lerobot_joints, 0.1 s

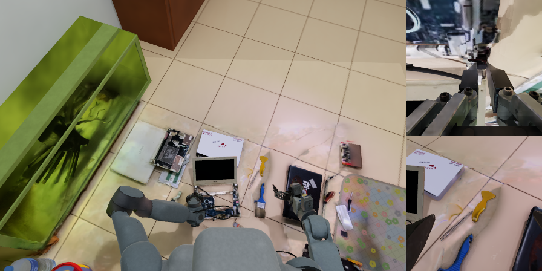R joints -95 57 39 107 26 -20 -15, 417 -321 244, 78 23 -58, 28 -96 -2, 101. L joints 14 -62 89 -84 71 22 52, 394 119 35, 52 4 -85, -7 100 0, 10. Camera 55 53 1538, 42 2 -91, 3 -100 -1
{"right_j1.pos": -94.9, "right_j2.pos": 56.6, "right_j3.pos": 38.8, "right_j4.pos": 107.0, "right_j5.pos": 26.4, "right_j6.pos": -19.9, "right_j7.pos": -15.4, "right_grip.pos": 100, "left_j1.pos": 13.9, "left_j2.pos": -62.2, "left_j3.pos": 89.4, "left_j4.pos": -84.2, "left_j5.pos": 70.5, "left_j6.pos": 22.4, "left_j7.pos": 52.0, "left_grip.pos": 10}

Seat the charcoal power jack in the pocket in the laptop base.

{"right_j1.pos": -94.9, "right_j2.pos": 56.6, "right_j3.pos": 38.8, "right_j4.pos": 107.0, "right_j5.pos": 26.4, "right_j6.pos": -19.9, "right_j7.pos": -15.4, "right_grip.pos": 100, "left_j1.pos": 13.9, "left_j2.pos": -62.2, "left_j3.pos": 89.4, "left_j4.pos": -84.1, "left_j5.pos": 70.5, "left_j6.pos": 22.4, "left_j7.pos": 52.1, "left_grip.pos": 0}
